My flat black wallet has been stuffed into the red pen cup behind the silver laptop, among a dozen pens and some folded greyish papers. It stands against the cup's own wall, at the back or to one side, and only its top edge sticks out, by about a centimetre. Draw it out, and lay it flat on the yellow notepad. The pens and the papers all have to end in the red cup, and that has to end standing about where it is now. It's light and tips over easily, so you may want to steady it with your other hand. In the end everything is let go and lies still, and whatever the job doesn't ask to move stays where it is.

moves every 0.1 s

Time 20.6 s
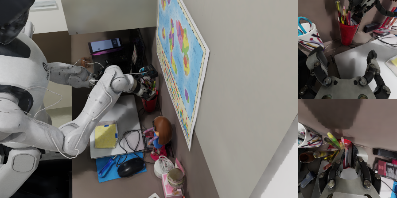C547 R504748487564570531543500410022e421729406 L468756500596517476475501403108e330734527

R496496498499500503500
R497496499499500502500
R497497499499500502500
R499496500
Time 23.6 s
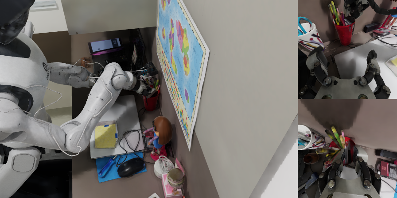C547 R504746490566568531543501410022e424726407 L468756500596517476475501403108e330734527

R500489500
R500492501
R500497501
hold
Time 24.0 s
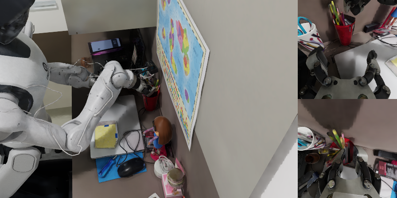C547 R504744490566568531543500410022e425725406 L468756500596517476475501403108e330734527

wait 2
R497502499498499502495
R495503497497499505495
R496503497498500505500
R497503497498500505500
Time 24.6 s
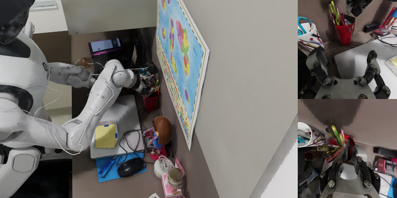C547 R502745489561573529543500410018e426724406 L468756500596517476475501403108e330734527

R496504496498499505500
R498502497499500503500
R499503497499500502500e506496496
R500504498e506496495
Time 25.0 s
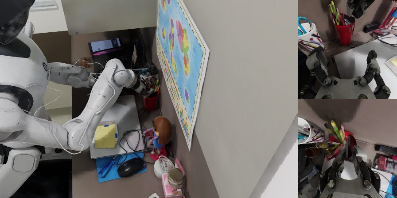C547 R501746488558576529544501410018e428723406 L468756500596517476475501403108e330734527

R502505497
R501505499
R500505499
R499506499
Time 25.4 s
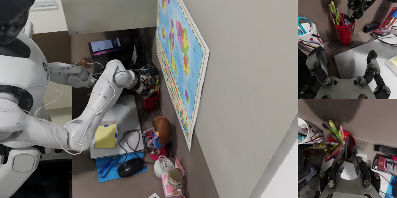C547 R501747488558576529544500410018e428723405 L468756500596517476475501403108e330734527

R499505499
R500503499e503498498
R500503499e503498498
R502501499
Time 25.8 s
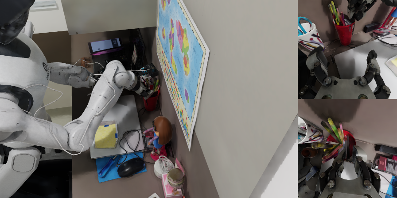C547 R501748488558577529544500410018e428723405 L468756500596517476475501403108e330734527

hold
hold
hold
hold
R500500500500500500483
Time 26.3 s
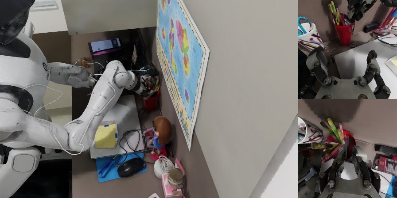C547 R501748488558576528544500410013e428722405 L468756500596517476475501403108e330734527

R500500500500500500483
R499501500500500501493
hold
hold
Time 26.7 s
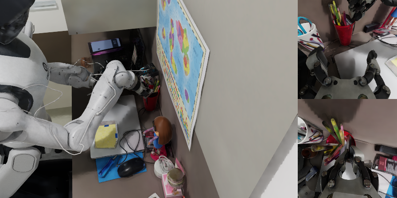C547 R501748488558577529544500410004e429722405 L468756500596517476475501403108e330734527

hold
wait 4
R500493499
R501486499
R502476500
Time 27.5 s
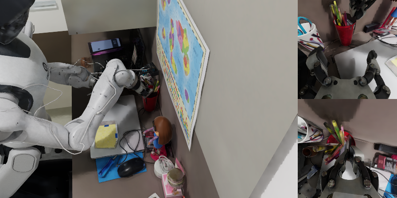C547 R501746487556578528544500410004e430721405 L468756500596517476475501403108e330734527

R503469500501500497498
R500463498503500493498
R496460496504500491498
R491459494505500487498e504502481
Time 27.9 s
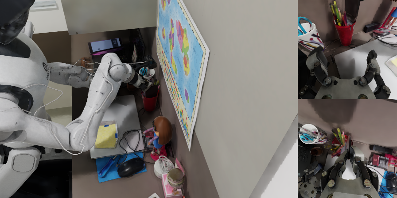C547 R500732486563572530543500410004e432720402 L468756500596517476475501403108e330734527

R488458493507500484498e501506479
R487458492507499484498
R485460492507499485498
R491476496504499491498
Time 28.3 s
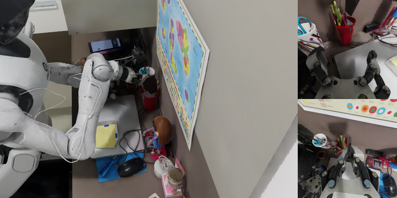C547 R495717483575555536543500410004e432722395 L468756500596517476475501403108e330734527

R496493500501499497498e495506500
Re495505502
R499498501
R500497500
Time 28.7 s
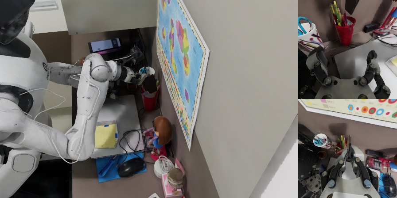C547 R494717482575554537544500410004e431723395 L468756500596517476475501403108e330734527

R500497500
R500498500
hold
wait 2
R496498486506501502498
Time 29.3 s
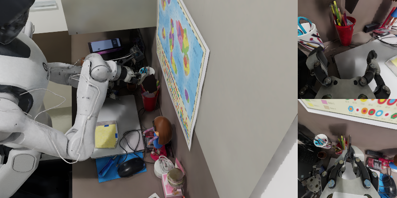C547 R494716482576553538544502410004e430724394 L468756500596517476475501403108e330734527

R492497472513501505498
R494499475510501505498
R493500474510502505498e479519486
R489499470514502506498e471523484
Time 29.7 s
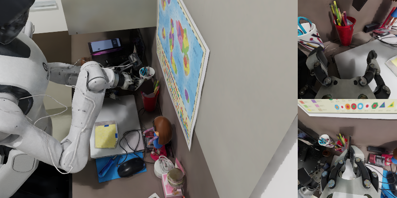C547 R491714471573551546542520411004e423731386 L468756500596517476475501403108e330734527

R493502477510501505498
R488509482510501506498
R481514481514502509498
R476522482514502511498
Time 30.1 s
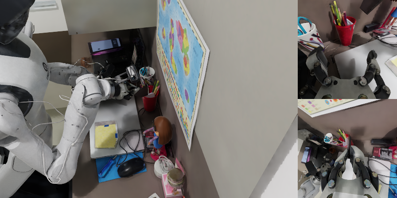C547 R485717463568550553537539416004e411738381 L468756500596517476475501403108e330734527

R475526487513502510498
R480521493509502508498e460516502
R479522493508501508498e457514505
R476522493511501509498
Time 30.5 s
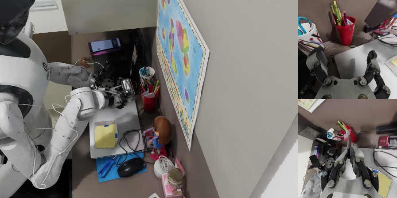C547 R477726460564549559530555422004e394745380 L468756500596517476475501403108e330734527

R480521494509501509498
R479521494509502508498
R476523493512502509498e446503504
R478522494509501509498e455500504
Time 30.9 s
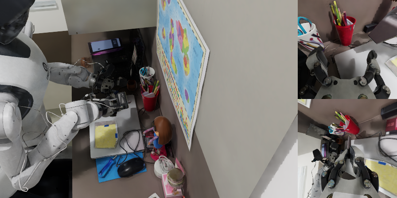C547 R468734457560547565522569431004e375746380 L468756500596517476475501403108e330734527

R480522492509502509498
R476522492512501509498
R480521493509501508498
R481522491509502508498
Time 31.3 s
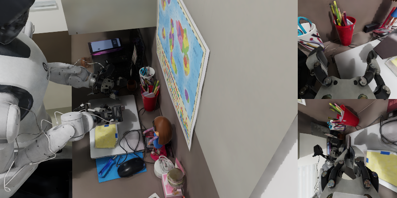C547 R460741454556543571513580441004e359744380 L468756500596517476475501403108e330734527

R477523490511502510498
R481521490508502509498
R486518484508502508498
R487519476511502509498
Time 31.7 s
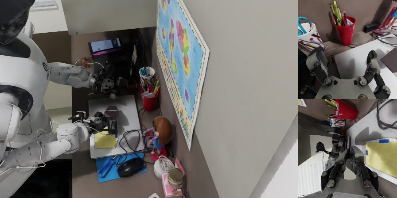C547 R453748449552538576503589454004e347740380 L468756500596517476475501403108e330734527

R489520477508502508498
R493518474507502508498
R494515470509502508498
R496517467508502508498
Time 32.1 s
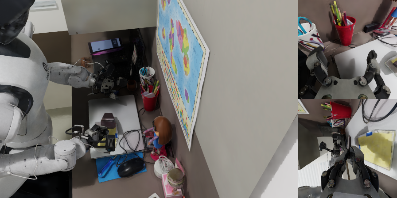C547 R450754438550534580492593465003e341737379 L468756500596517476475501403108e330734527

R497511481504501505498
R499511486503501503498
R497512487505501503498
R497515485504501504498
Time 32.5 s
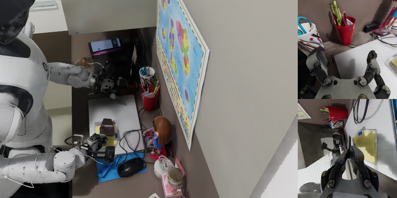C547 R450758431550532581487595471003e340736379 L468756500596517476475501403108e330734527

R497511489503501504498
R499510494
R499510498
R499509500
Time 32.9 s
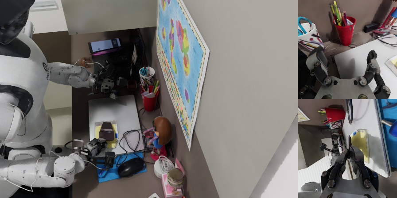C547 R449762429550532581484595472003e340736378 L468756500596517476475501403108e330734527

R500508500
R500508500
R500507500
R500505500
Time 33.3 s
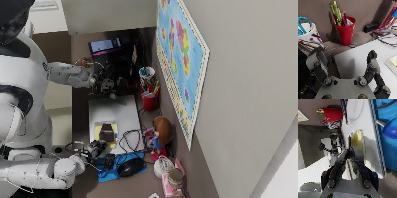C547 R449765429550531581484595473003e340736378 L468756500596517476475501403108e330734527

R500504500
R500503500
hold
hold
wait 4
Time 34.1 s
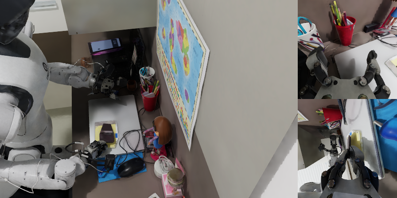C547 R449766429550532581484595473004e340736378 L468756500596517476475501403108e330734527

hold
R499500499501500500522
R498499497501500500522
R496499493500500500515
R493499490
